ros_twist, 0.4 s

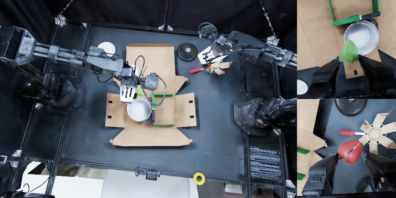R 182 -193 147, 16 8 -98, 51 -86 1, 50. L 7 110 142, -2 -18 -98, -100 4 1, 41. Camera -243 30 897, 29 2 -96, 10 -99 1

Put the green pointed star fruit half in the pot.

right_twist: {linear: {x: 0.073, y: -0.091, z: 0.001}, angular: {x: 0.00, y: 0.00, z: -0.07}}
right_gripper: {position: 0.009}
left_twist: {linear: {x: -0.081, y: -0.066, z: -0.018}, angular: {x: 0.00, y: 0.00, z: 0.05}}
left_gripper: {position: 0.000}
